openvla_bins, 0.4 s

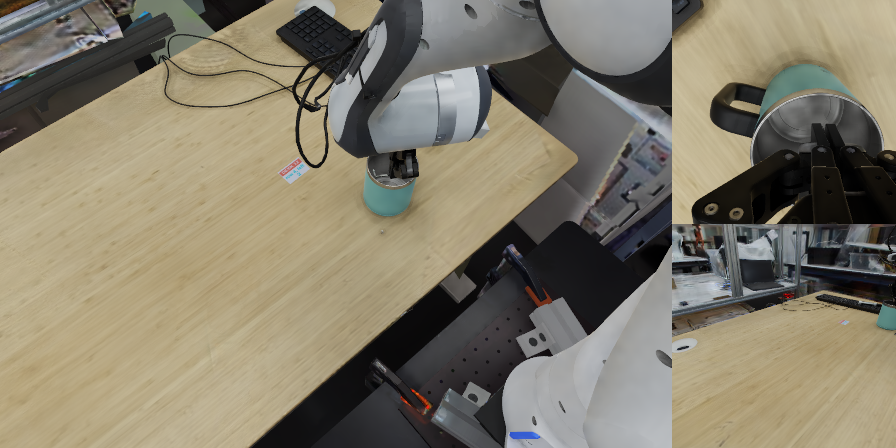R 104 -93 876, -1 46 89, 16 88 -46, 5. Camera 842, 0 -46 -89

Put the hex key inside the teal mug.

127 132 137 128 128 128 1
